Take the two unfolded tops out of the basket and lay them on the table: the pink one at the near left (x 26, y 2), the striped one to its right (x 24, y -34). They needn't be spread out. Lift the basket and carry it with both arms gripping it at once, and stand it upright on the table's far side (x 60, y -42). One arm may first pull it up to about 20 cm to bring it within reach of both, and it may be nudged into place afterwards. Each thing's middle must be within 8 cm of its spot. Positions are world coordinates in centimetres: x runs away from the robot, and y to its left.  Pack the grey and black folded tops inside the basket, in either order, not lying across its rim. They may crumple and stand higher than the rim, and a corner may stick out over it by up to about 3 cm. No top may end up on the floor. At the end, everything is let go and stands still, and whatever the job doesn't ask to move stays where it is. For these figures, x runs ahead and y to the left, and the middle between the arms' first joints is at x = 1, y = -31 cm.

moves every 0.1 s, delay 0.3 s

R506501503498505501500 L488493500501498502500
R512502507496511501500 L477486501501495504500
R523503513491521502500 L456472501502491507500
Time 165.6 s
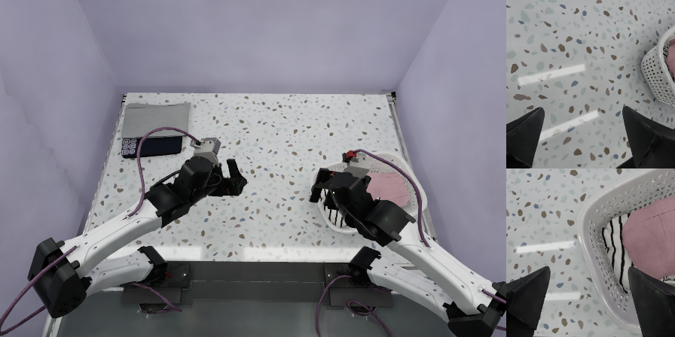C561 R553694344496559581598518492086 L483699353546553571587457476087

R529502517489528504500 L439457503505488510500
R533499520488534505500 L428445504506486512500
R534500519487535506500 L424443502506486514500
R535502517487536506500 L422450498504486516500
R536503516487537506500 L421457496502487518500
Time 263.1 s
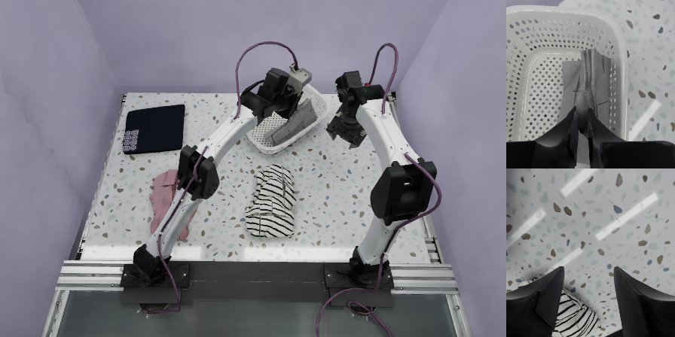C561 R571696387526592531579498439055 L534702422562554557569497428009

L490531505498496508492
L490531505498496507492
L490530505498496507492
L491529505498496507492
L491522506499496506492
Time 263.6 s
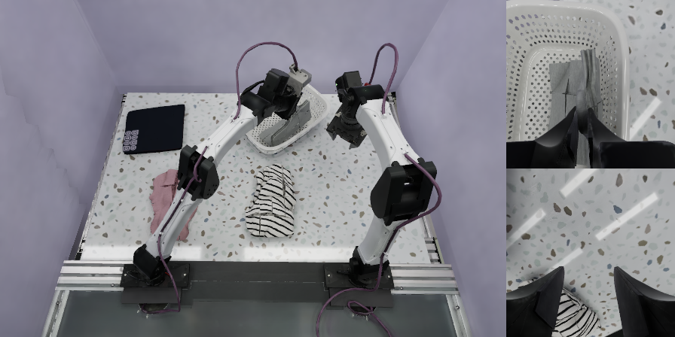C561 R571696387526592531579498439055 L533703422561555557570498428009

L492520506500496506492
L492520506500496506492
L492520506499497506492
L492520506499497506492
L492520506499497505492
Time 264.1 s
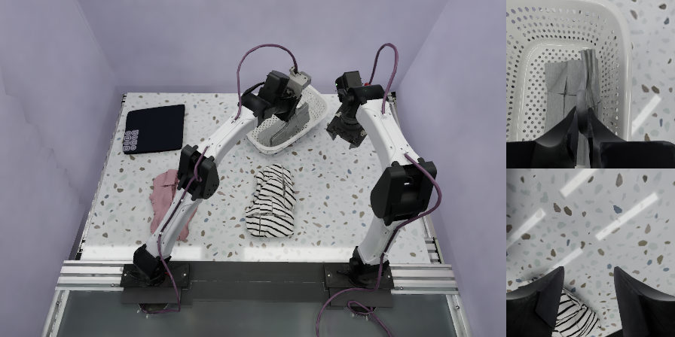C561 R571696387526592531579498439055 L532705422560557556570498428009

L492523506499497506492
L492525505499497506492
L492525506499497506492
L492525506499497506492
L492524506499497506492
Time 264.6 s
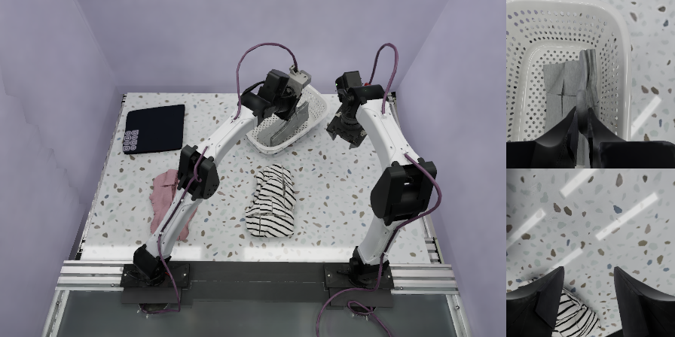C561 R571696387526592531579498439055 L532703422560556557570498428009

L492524506499497506492
L492524506499497506492
L492524506499497506492
L493524506499497506492
L493524505499497505492
L494522504498497504492
L495518503499498504492
L496512504499498503492
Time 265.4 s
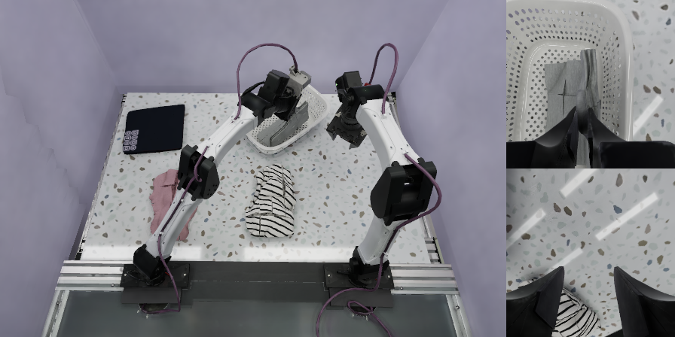C561 R571696387526592531579498439055 L532705422559558557570499429009

L496512503499498502492
L496511503
L496510503
L496510503
L495519507
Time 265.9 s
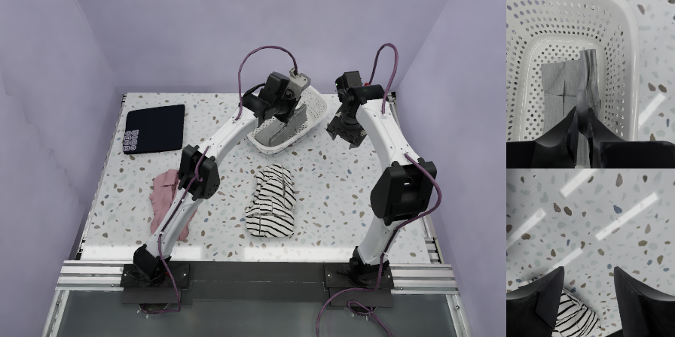C561 R571696387526592531579498439055 L531707423557559557571500429009

L494528511
L493536515
L493544516
L492540514499499502540
L492531511499499502540
L493523507499500502534
L496519504
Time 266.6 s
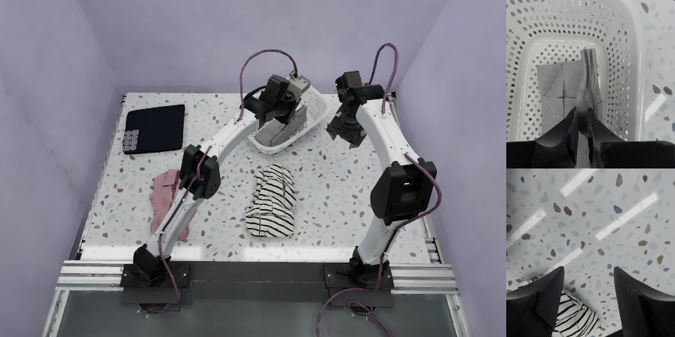C561 R571696387526592531579498439055 L532713425557558558571500430014

L496520502498500502500
L496521501497500502500
L495522501497500503500
L493508498498500502500
L491494496499500500500
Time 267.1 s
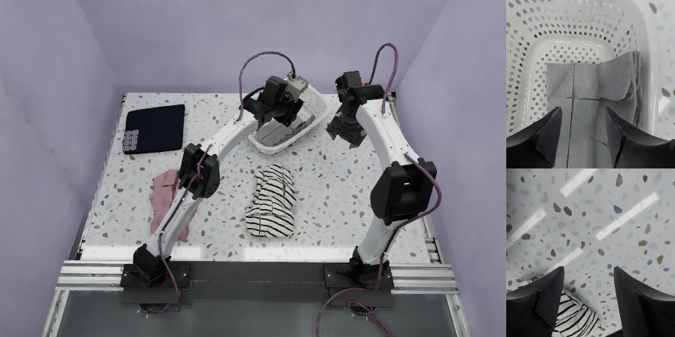C561 R571696387526592531579498439055 L531713427557557559571501430048

L486469492500499498500
L481437489503498495500
L463416488504489490500
L444414487502480487500
L427443488496470487500
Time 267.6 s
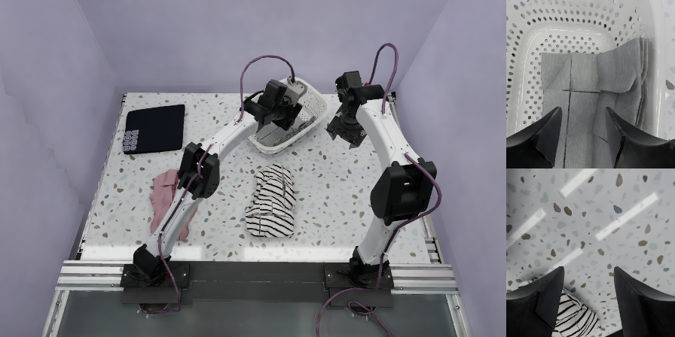C561 R571696387526592531579498439055 L529715424556560557571501430048

L422470496493463487500
L421497500489459488500
L423513498486458488500
L425513496485457488500
L424504494487457487500
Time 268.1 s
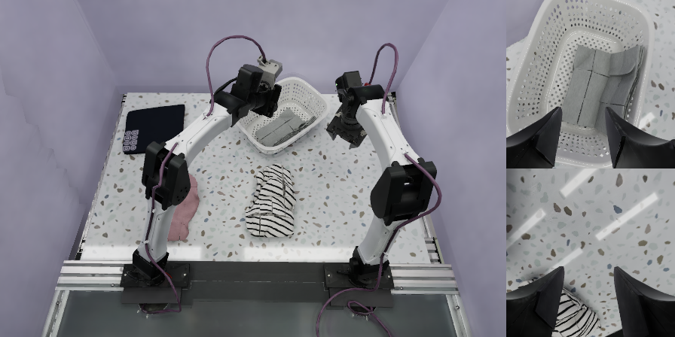C561 R571696387526592531579498439055 L506692418545555571587489453048

L424497493488456487500
L421499488486456488500
L420505485484456489500
L419513482482456490500
L418519479481457490500
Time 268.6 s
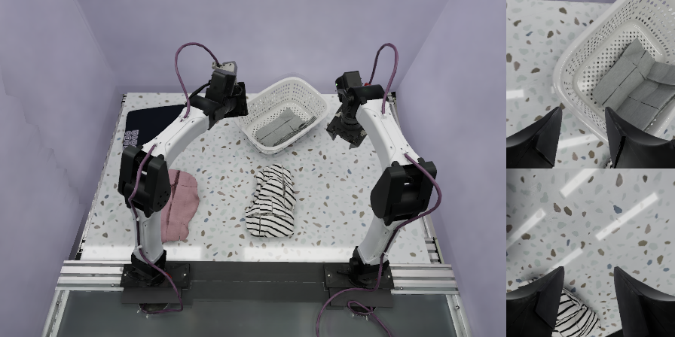C561 R571696387526592531579498439055 L478693418515562577595469506048

L418522476480457490500
L419523474481457491500
L420524472481457491500
L422526472481457491500
L424528472481458490500
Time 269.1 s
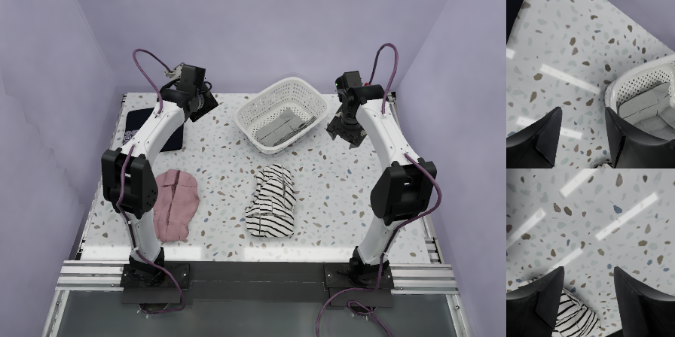C561 R571696387526592531579498439055 L453696416492574567578463551048

L427534474481458490500
L432541476481458490500
L438550476480459490500
L442555475479460490500
L451547476481466491500
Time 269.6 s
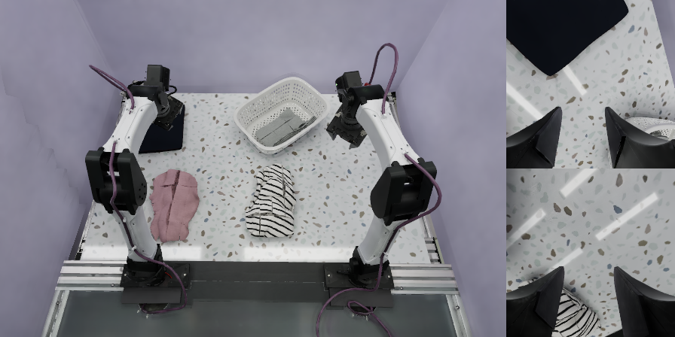C561 R571696387526592531579498439055 L426703411476586545538465586048

L460538479484471492500
L478524481488481495500
L491515484491488496500
L499510486492494498500
L500508487492496498500
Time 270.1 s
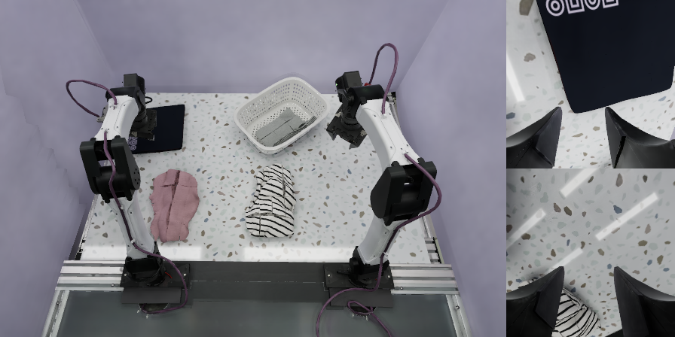C561 R571696387526592531579498439055 L407717408472594521498478597048

L500508487492497499500
L500510487492498499500
L500512486492498499500
L500512486492498499500
L500512486492498499500
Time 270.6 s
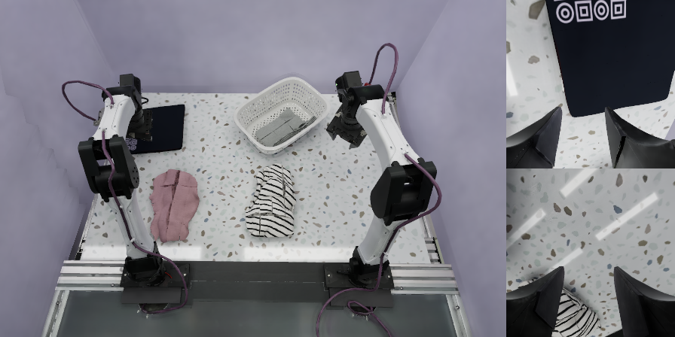C561 R571696387526592531579498439055 L406717407472594520494478597048

L500512486492498499500
L499512486492498499500
L499512486492498499500
L500512487492498499500
L500511489493498499500
L500511489493498499500
L499509490494499500500
L499508491494499500500
L499508491495499500500
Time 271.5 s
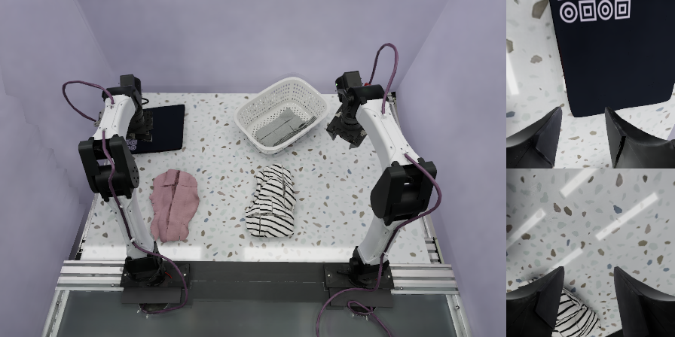C561 R571696387526592531579498439055 L406718407473594518493479598048

L499508491495499500500
L499508491495499500500
L499508490494499500500
L499508490494499500500
L499508491494499500500
L499507492495499500500
L499506493496499500500
L498505493496499500500
L498505494496499500500
L497518494496498500500
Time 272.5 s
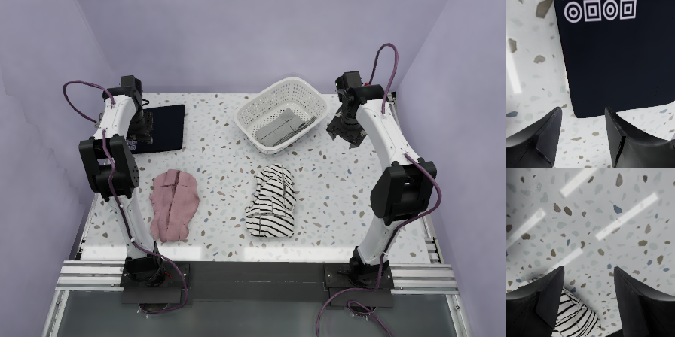C561 R571696387526592531579498439055 L407718406473595516493481598048

L497531494496497500500
L496545493496496500500
L496556493496496500500
L496556495497496500500
L496550499499497501500
L496543501
L495540501
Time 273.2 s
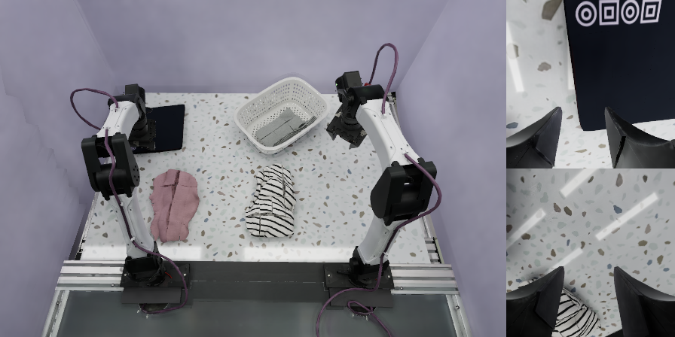C561 R571696387526592531579498439055 L407731404473596512491485598048

L496530499
L496521497
L496518496499499501460
L496518496499499501460
L497518493497499501465
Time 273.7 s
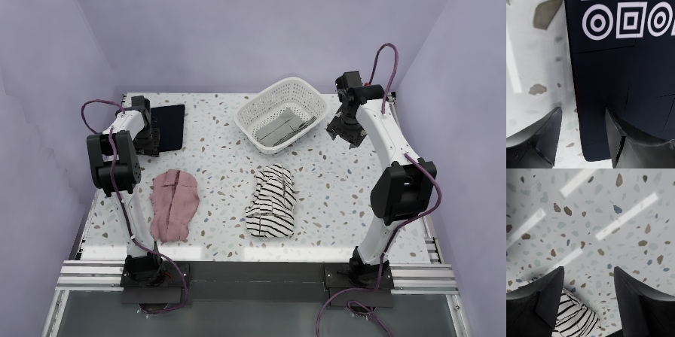C561 R571696387526592531579498439055 L407740405473595513490484598048

L498519488494499500491
L498519487494499500492
L498519487494499500492
L498519487494499500492
L498507488498502499492
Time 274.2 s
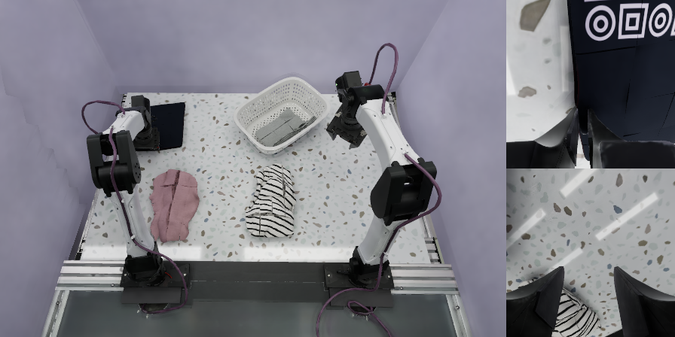C561 R571696387526592531579498439055 L406740407473595517490480597009

L498495488501505498492
L499480490505510496492
L501465491509513495493
L505448498514517494493
L509433506519520493493
L515424514522523492493
L519422517524526491493
L523418520525527490493
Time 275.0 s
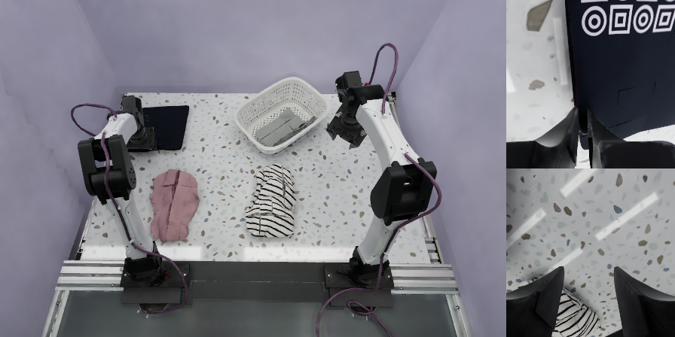C561 R571696387526592531579498439055 L406729406481594530500470595009

L524410525528529489493
L525402526531529489493
L527398523532530489493
L528398519532530489493
L529397518532531489493
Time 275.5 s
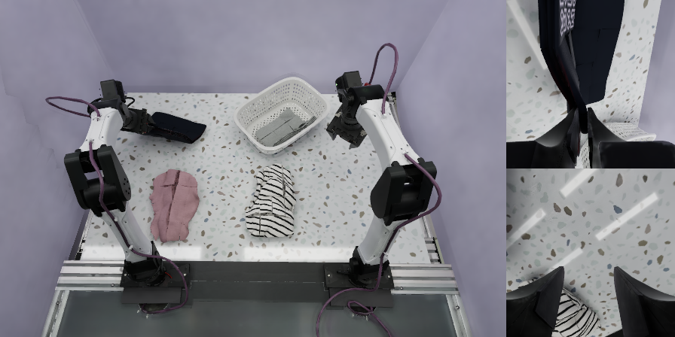C561 R571696387526592531579498439055 L412704414504583556519444581009

L529399517531530489493
L529405517530530488493
L525428513523526489493
L521447509517523490493
L515469502510517493493
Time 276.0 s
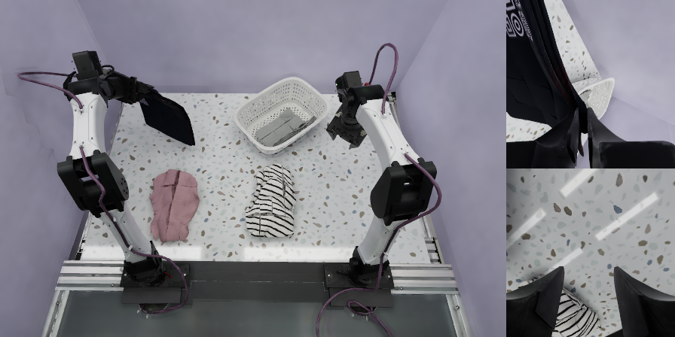C561 R571696387526592531579498439055 L419667423532555577531417546009

L510481497506512495493
L506489494504507497493
L504490495504505498493
L502490497505504499493
L502490497505504499493
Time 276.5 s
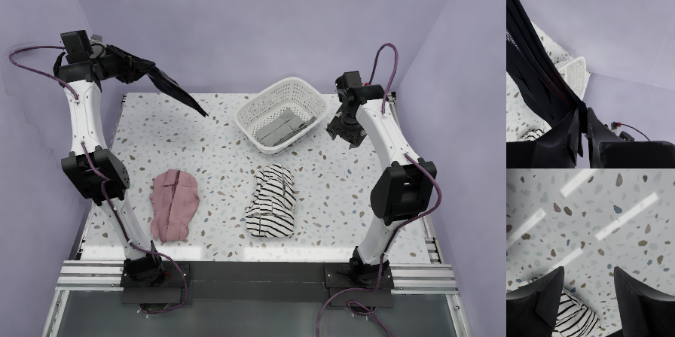C561 R571696387526592531579498439055 L424657426549543576530410532009

L501490497505504499493
L501490497505504499493
L501490497505504500493
L501490497505504500493
L501490497504504500493
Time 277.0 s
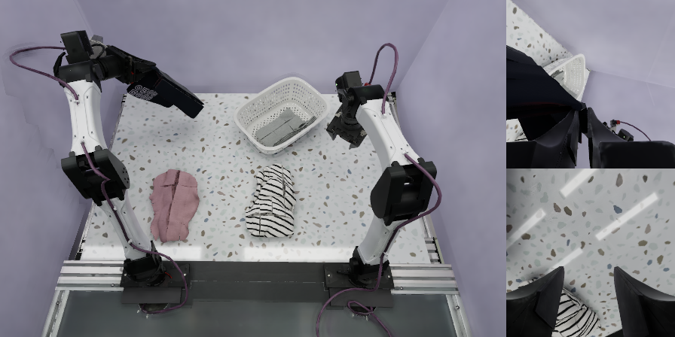C561 R571696387526592531579498439055 L424657426549543576530410532009

L501490497504504499493
L501490497504503499493
L501490498505503499493
L501490498505503499493
L501490498505503499493
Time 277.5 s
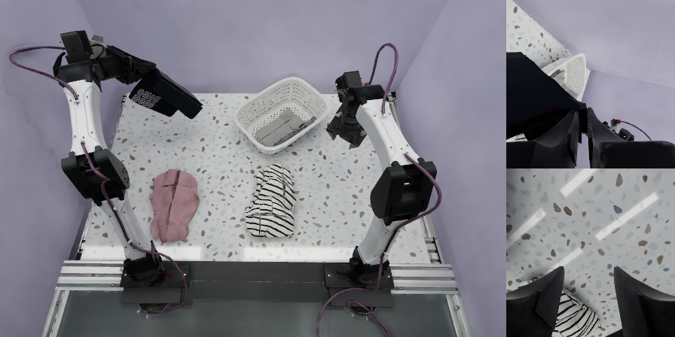C561 R571696387526592531579498439055 L424657425549543575531410532009

L501490498505503499493
L501490498505503499493
L501491499504503499493
L501492499504502500493
L501493499503502500493
